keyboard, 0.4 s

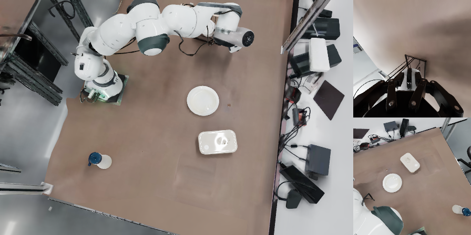R 236 1116 903, -24 70 67, -38 57 -73, 34. Camera 1229, 0 95 31, 100 0 0

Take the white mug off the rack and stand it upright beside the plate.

> x1
